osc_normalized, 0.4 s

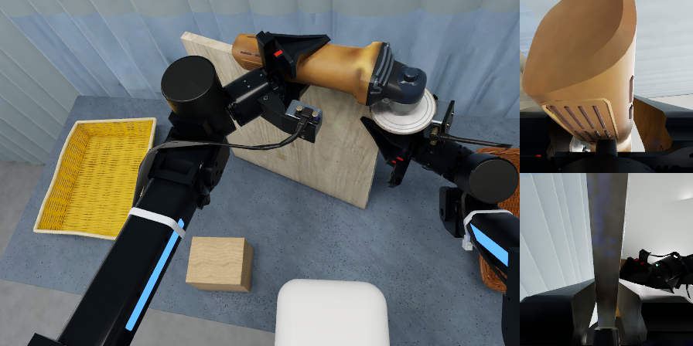R 485 -85 365, 40 85 33, -91 42 1, 17. L 507 -10 491, 57 -82 0, -9 -6 99, 50. Camera 139 -18 881, 43 18 -88, 6 -98 -17

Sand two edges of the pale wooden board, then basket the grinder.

[0.000, 0.000, 0.000, 0.000, 0.000, 0.000, 1.00, -0.002, 0.000, 0.001, 0.007, -0.007, -0.007, 0.85]
